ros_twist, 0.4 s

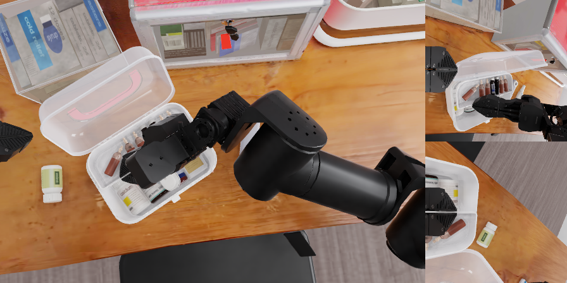R 288 139 126, -18 65 -74, 88 45 18, 2. L 350 288 221, 16 -65 -74, -94 -32 9, 0. Camera 197 -3 840, 18 -2 -98, -12 -99 0

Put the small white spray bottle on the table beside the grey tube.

right_twist: {linear: {x: 0.004, y: 0.003, z: -0.025}, angular: {x: 0.00, y: 0.00, z: 0.00}}
right_gripper: {position: 0.016}
left_twist: {linear: {x: 0.000, y: 0.000, z: 0.000}, angular: {x: 0.00, y: 0.00, z: 0.00}}
left_gripper: {position: 0.000}
